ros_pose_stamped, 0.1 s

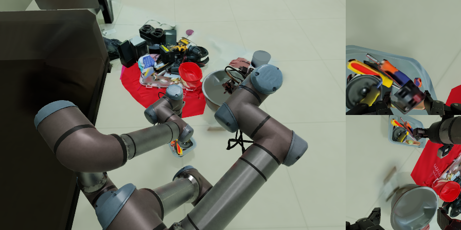R 368 -277 421, 47 -1 -88, 71 60 37, 88. L 432 -37 95, 0 0 -100, 80 59 0, 55. Camera -135 -47 1066, 56 2 -83, 1 -100 -2
right_pose: {position: {x: 0.3685, y: -0.2775, z: 0.4214}, orientation: {x: 0.432, y: 0.869, z: 0.103, w: 0.217}}
right_gripper: {position: 0.0876}
left_pose: {position: {x: 0.4324, y: -0.0365, z: 0.0947}, orientation: {x: -0.451, y: -0.893, z: 0.000, w: 0.000}}
left_gripper: {position: 0.0550}

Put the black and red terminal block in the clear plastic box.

right_pose: {position: {x: 0.3684, y: -0.2774, z: 0.4216}, orientation: {x: 0.432, y: 0.870, z: 0.103, w: 0.216}}
right_gripper: {position: 0.0874}
left_pose: {position: {x: 0.4324, y: -0.0460, z: 0.0935}, orientation: {x: -0.461, y: -0.887, z: 0.000, w: 0.001}}
left_gripper: {position: 0.0156}
